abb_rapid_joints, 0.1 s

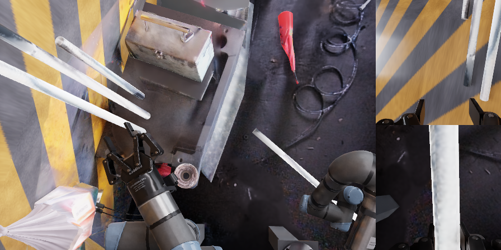R joints -109 -165 -133 26 99 -69, 283 -438 545, 4 16 -99, 77 -63 -7, 32. L joints -87 -66 -85 -31 118 167, 408 268 1718, 85 53 -3, -52 83 -20, 57. Camera 298 4 2526, 16 13 -98, 3 -99 -13
T_ROB_R: MoveAbsJ [-108.7,-164.5,-132.7,26.4,99.2,-69.1], vmax, fine, tool0;
T_ROB_R: g_MoveTo 31.6;
T_ROB_L: MoveAbsJ [-86.8,-66.0,-84.8,-30.9,118.3,167.3], vmax, fine, tool0;
T_ROB_L: g_MoveTo 57.5;

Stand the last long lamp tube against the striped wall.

T_ROB_R: MoveAbsJ [-105.1,-152.1,-140.3,24.0,102.3,-62.4], vmax, fine, tool0;
T_ROB_R: g_MoveTo 0.1;
T_ROB_L: g_MoveTo 57.6;
